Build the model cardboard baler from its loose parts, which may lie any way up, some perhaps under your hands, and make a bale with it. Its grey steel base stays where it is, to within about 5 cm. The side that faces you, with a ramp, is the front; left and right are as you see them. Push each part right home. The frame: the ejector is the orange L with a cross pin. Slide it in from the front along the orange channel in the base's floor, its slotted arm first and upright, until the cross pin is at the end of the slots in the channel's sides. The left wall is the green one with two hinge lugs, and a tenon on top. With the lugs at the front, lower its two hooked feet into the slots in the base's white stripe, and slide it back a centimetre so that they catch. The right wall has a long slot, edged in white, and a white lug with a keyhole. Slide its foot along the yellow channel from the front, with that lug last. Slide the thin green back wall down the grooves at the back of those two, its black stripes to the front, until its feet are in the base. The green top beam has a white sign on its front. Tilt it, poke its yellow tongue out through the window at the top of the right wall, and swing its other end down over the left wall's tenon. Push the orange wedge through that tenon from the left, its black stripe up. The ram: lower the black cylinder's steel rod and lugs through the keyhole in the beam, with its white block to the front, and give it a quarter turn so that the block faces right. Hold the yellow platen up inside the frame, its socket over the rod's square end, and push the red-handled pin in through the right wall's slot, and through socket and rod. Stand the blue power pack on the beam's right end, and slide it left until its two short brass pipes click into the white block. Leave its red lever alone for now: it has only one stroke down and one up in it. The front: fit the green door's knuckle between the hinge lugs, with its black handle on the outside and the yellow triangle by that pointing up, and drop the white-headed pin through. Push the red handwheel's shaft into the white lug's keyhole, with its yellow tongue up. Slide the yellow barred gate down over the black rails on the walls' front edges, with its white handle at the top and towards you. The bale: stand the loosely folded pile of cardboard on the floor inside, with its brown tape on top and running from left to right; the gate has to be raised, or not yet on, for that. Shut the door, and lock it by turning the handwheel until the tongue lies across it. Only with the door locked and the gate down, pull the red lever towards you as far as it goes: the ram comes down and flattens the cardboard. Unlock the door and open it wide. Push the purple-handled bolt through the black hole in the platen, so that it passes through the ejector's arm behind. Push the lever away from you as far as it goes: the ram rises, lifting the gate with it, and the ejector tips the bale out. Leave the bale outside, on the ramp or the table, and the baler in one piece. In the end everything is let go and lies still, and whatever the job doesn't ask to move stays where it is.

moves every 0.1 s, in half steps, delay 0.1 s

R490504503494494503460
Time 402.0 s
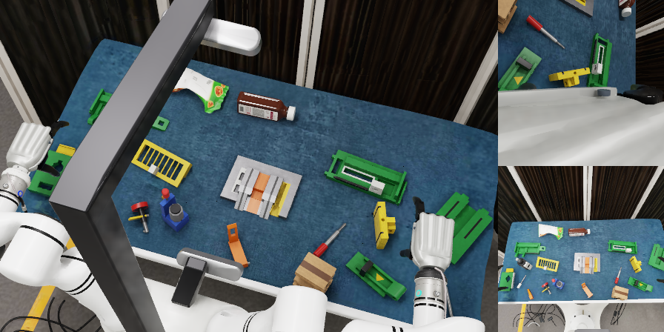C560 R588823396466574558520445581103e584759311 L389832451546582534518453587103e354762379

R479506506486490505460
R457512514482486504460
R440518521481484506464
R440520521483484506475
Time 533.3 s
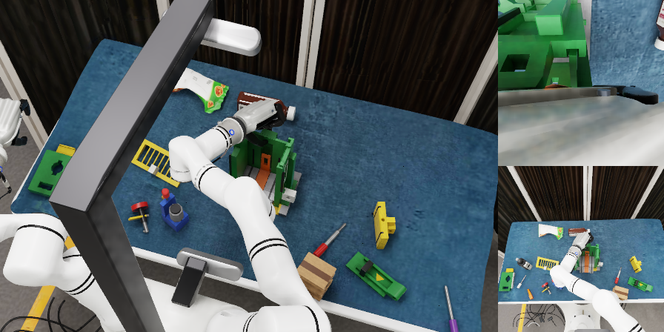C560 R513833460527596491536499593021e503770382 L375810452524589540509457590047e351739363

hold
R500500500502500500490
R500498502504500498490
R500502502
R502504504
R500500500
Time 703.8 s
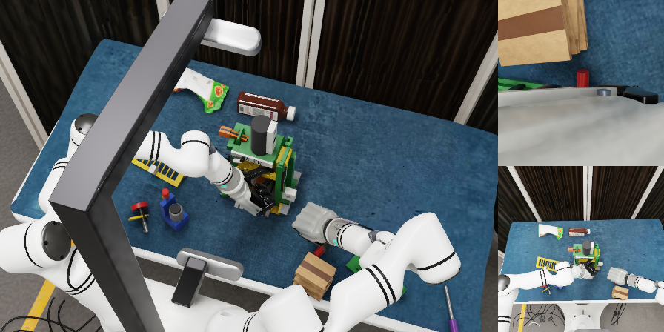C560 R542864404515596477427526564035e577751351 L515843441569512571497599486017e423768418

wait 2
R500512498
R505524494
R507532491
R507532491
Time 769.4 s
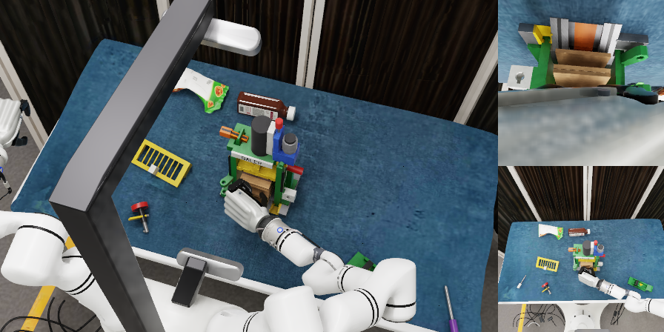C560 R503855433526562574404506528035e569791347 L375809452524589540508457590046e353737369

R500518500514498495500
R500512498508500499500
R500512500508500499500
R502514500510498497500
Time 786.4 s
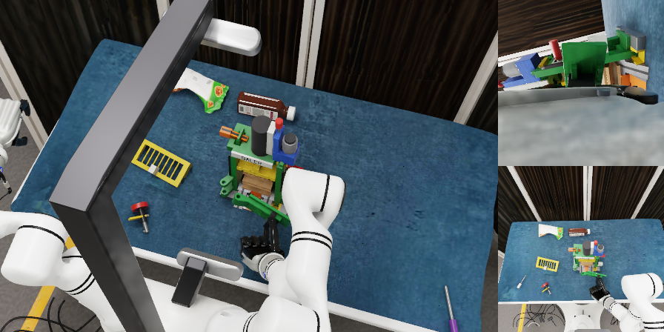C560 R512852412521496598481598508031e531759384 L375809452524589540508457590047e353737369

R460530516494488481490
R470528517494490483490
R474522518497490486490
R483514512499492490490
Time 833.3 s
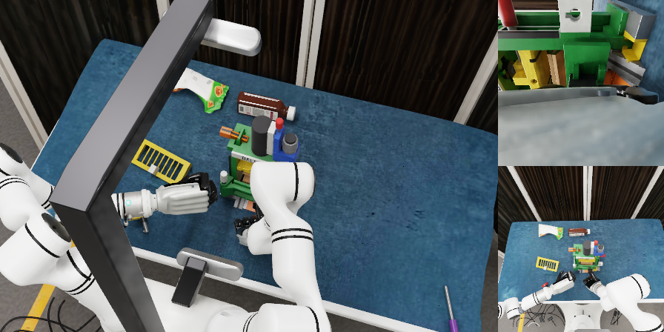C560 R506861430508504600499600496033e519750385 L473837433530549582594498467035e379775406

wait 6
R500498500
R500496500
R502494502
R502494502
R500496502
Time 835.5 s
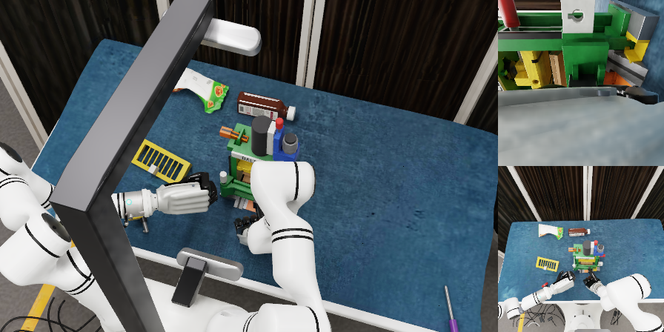C560 R506860430508504600499600496033e519750385 L474838434528553580595498468035e380774407

L553488535482492502462
L544490526488496501488
L534500519490496501500
L530508521488496503500
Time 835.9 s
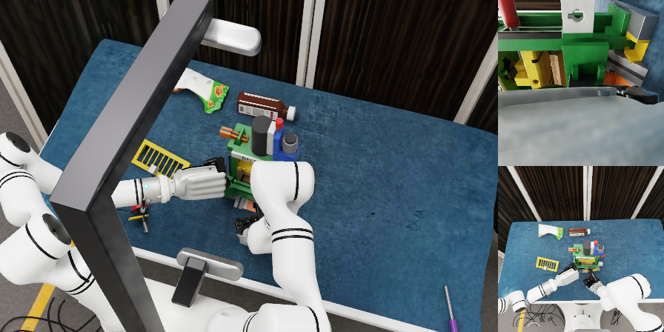C560 R506860430508504600499600496033e519750385 L482836440523562575596496473000e384772410

L529506517488496501500
L519510510494498501500
L512516503
L508518503498498500500
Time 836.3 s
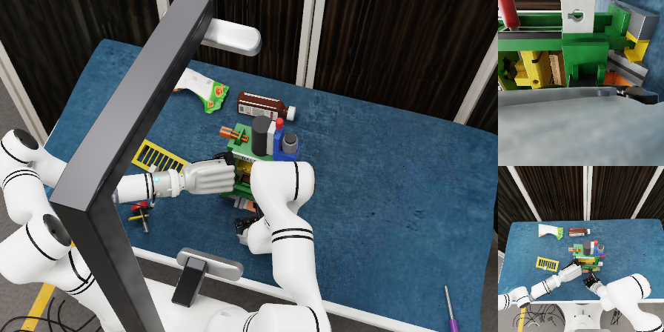C560 R506860430508504600499600496033e519750385 L486838443521567571597496476000e387772412

L508514501
L506514499
L502514500
L502516498
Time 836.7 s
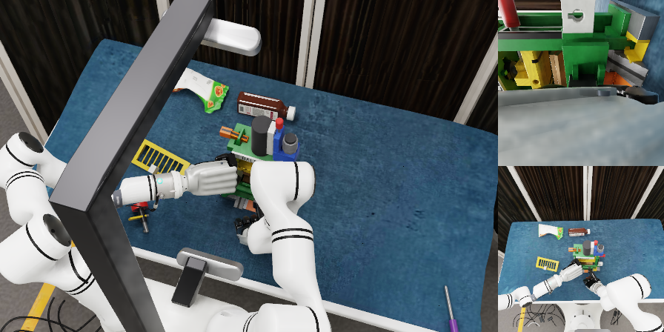C560 R506860430508504600499600496033e519750385 L487841443520567571597495477000e389775412

L502510498
L502504498
hold
hold
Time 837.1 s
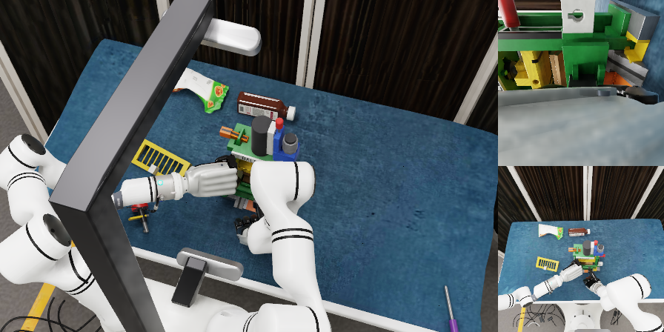C560 R506860430508504600499600496034e519750385 L487843443521567571597495477000e390776412

hold
L500502498
L500506498
L500508500
L500508500
L500508500498500502500
L500508498
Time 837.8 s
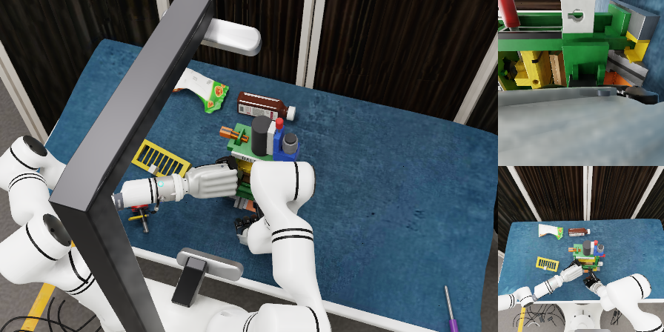C560 R506860430508504600499600496034e519750385 L487844443521567571597495477000e390777411

L500508500
L500510500
L500510500
L498512500
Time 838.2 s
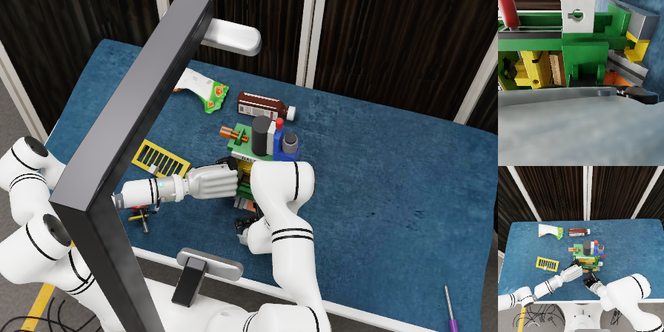C560 R506860430508504600499600496034e519750385 L487845443521568571597495477000e390777411

L500500500500500500500
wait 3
L498502500
L498504500
L498506500
L498508500
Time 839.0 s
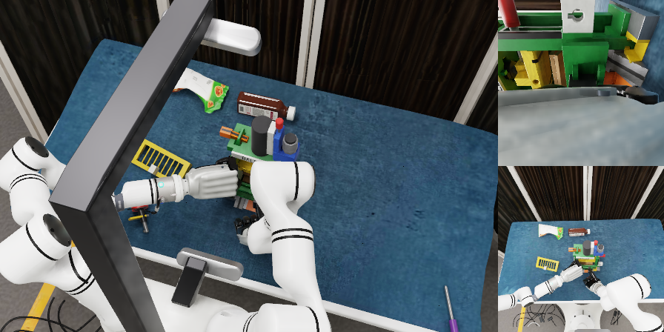C560 R506860430508504600499600496034e519750385 L487845443521567571597495476000e391778411

L498510500
L498514500
L500500500500500500500
hold
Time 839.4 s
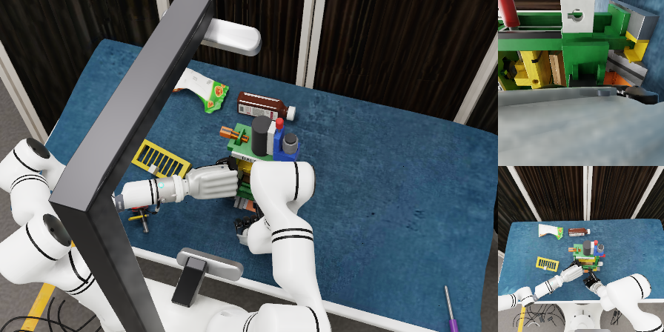C560 R506860430508504600499600496034e519750385 L487845443522567571597494476000e391778411

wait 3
L500500502
L498500502
L496502502
L496502502500500502500
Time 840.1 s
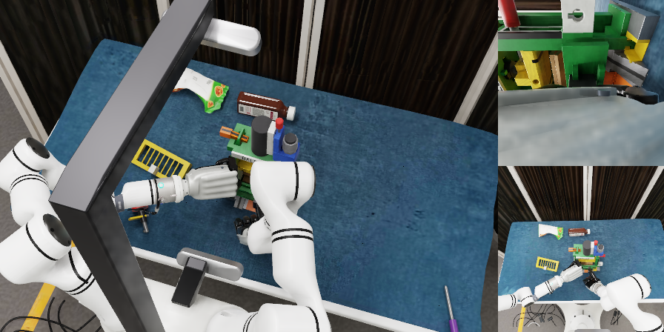C560 R506860430508504600499600496034e519750385 L487845443521567571597494476000e391778411

L496504502
L498506500
L500508500
L500510498
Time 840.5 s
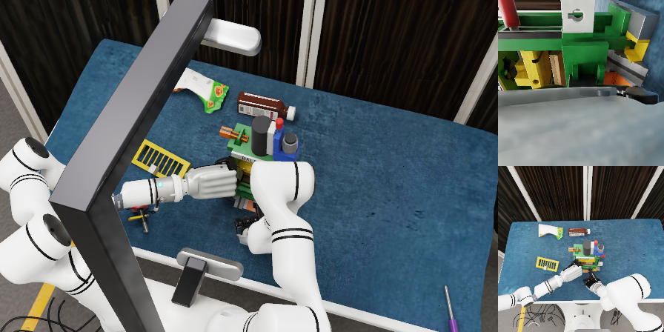C560 R506860430508504600499600496034e519750385 L486846444521567571597495477000e391778411

L500510498
L500508498
L500506498
L500506498
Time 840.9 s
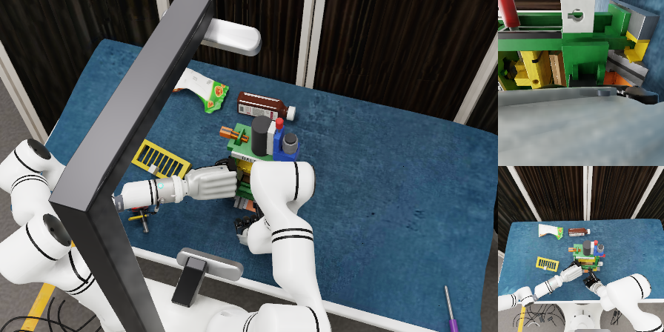C560 R506860430508504600499600496034e519750385 L487847444521567571597495476000e391779411

L500506498
L498506498
L498506498
L498506498
L498506498
L498506498
L500506498
R500500500500500500521 L500504498
R500500500500500500521 L498504498
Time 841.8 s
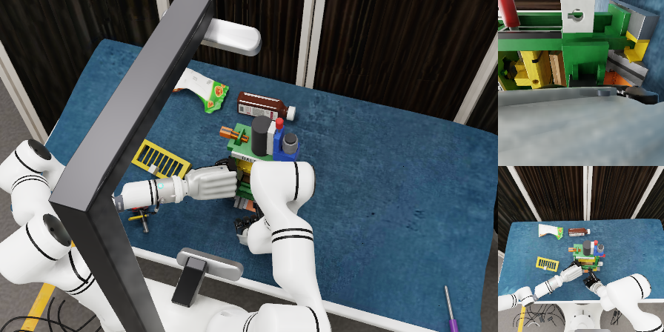C560 R506860430508504600499600496037e519750385 L487847444521567571597494476000e391779411

R500500500500500500513 L498506498
R500502500500500500505 L498506498
L498504498
L498504498
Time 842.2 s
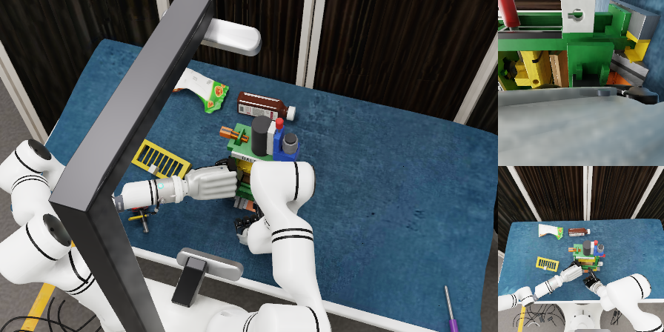C560 R506860431508504600499600496050e519750385 L487847444521567571597494476000e391779411

L498504498
R502502502 L498506498
R503500506 L498506498
R505500509 L498504498
R505500509 L498504498
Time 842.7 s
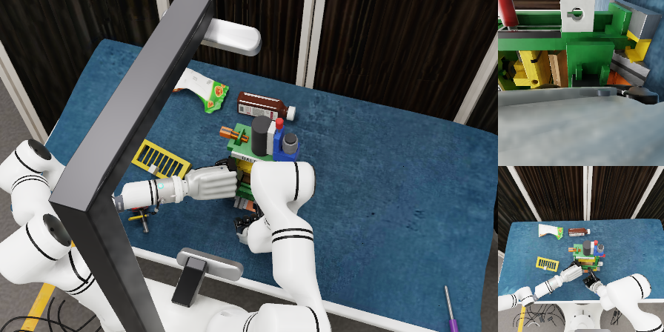C560 R506860431508504600499600496050e519750385 L487847444521567571597494476000e391779411

R507498511 L498504498
R507500511 L498504498
R507498513 L498506498
R500500500500500500500 L498504498
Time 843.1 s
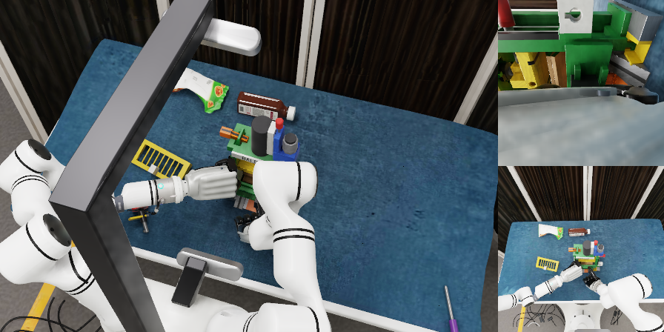C560 R507861432507505600499600495050e520750385 L487847443521567571597494476000e391779411

R500500500 L498504500
L498504500
L498504500
L498504500
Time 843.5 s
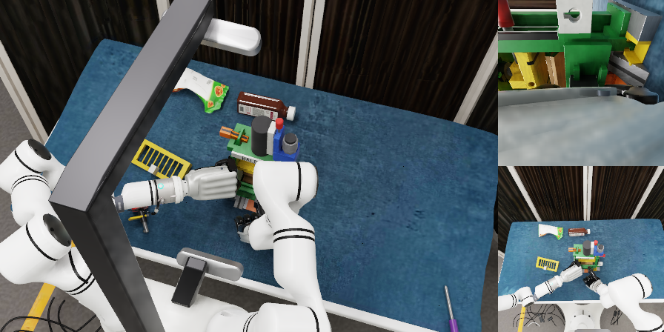C560 R507861432507505600499600495050e520750385 L487847443521567571597495476000e391778411

L498476500
L498448498
R499496490 L493426491486492499540
R498494478502502500500 L486422481474484500540
R498496480 L487448485480488500540
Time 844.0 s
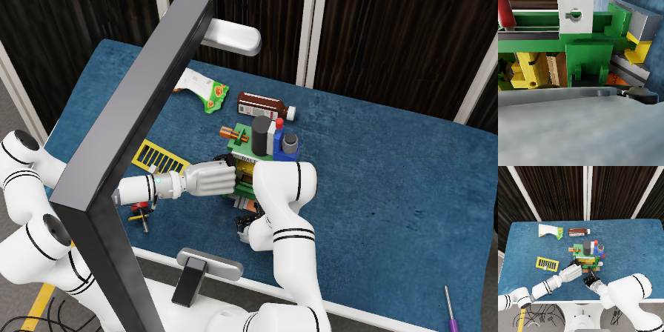C560 R507860431508504600499600496050e520750385 L485839441517572567598496480021e386771412

R497500464 L478458482478488500528
R497498445 L460458476472484501519
R496502455 L473464483480488498509
R501500472497508508500 L467472487480488500505
